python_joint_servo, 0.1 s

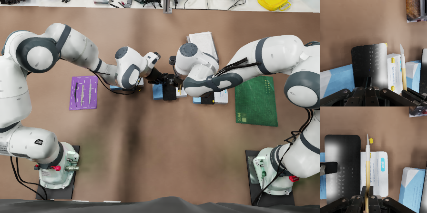R joints 33 25 18 -119 -15 144 55, 374 -69 72, 3 0 -100, 9 -100 0, 7. L joints -6 42 -42 -125 -10 180 -25, 409 12 45, 1 -57 -82, 0 -82 57, 1. Camera -150 25 1118, 36 1 -93, 3 -100 0
right.servo_j([0.569, 0.442, 0.322, -2.083, -0.264, 2.516, 0.954])
right.gripper.move(0.007)
left.servo_j([-0.105, 0.739, -0.738, -2.174, -0.168, 3.147, -0.435])
left.gripper.move(0.001)

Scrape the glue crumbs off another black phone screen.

right.servo_j([0.523, 0.353, 0.365, -2.139, -0.214, 2.481, 0.883])
right.gripper.move(0.000)
left.servo_j([-0.085, 0.743, -0.756, -2.178, -0.169, 3.139, -0.432])
left.gripper.move(0.000)
